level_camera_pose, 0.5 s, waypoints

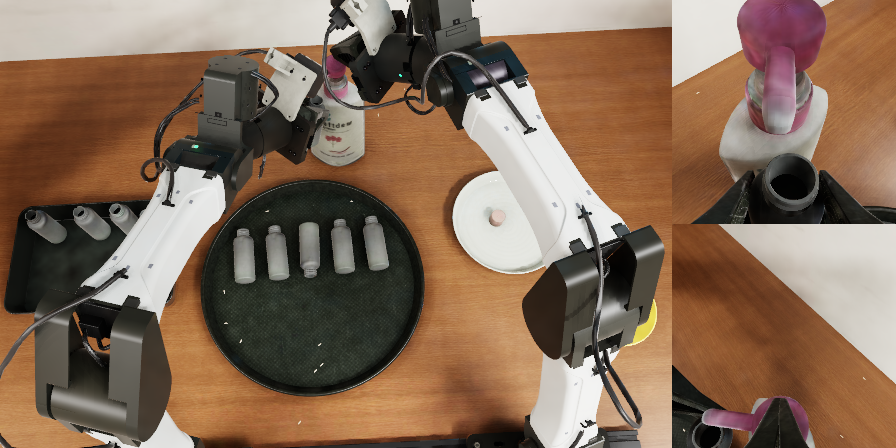R -9 610 491, -71 51 49, 57 0 82, 0. L -46 685 452, 55 55 63, 77 -5 -63, 31. Camera 891, -2 93 37, 100 2 0
R498652373429551549557500582000 L489671363555555563577495437031

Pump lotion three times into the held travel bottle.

R498654373429551549557500582000 L456674345531550581594496466000
